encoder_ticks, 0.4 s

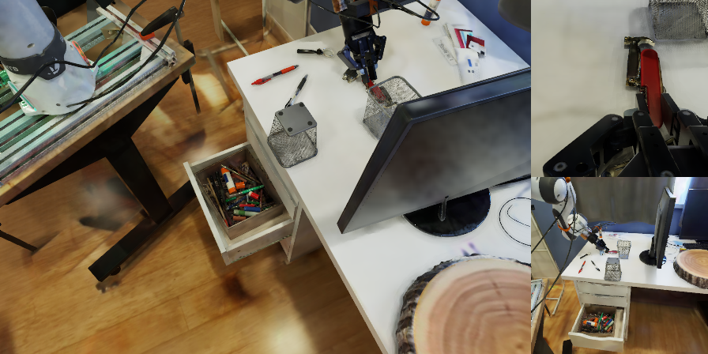R joints 53 66 15 -74 -76 115 -47, 462 561 23, 69 -29 -67, -38 -93 1, 20. Camera 680 -92 681, -30 35 -89, 75 67 1
2650,2804,2215,1205,1182,3360,1510,20

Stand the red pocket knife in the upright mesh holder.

2650,2745,2227,1161,1200,3341,1516,0
